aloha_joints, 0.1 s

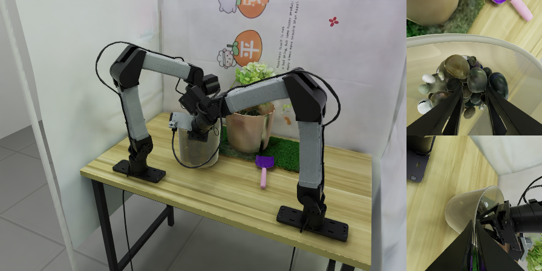R joints 87 99 73 -23 30 -39, 105 136 154, 53 55 -65, 68 18 71, 7. L joints -32 83 61 -63 17 21, 194 134 103, -8 -29 -95, -80 -55 24, 40. Camera -784 -325 676, 80 38 -47, 43 -90 0
[-0.559, 1.445, 1.060, -1.096, 0.291, 0.371, 0.41, 1.522, 1.726, 1.276, -0.402, 0.527, -0.679, 0.07]

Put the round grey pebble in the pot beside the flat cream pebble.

[-0.580, 1.451, 1.045, -1.073, 0.289, 0.353, 0.40, 1.523, 1.733, 1.285, -0.421, 0.526, -0.689, 0.01]
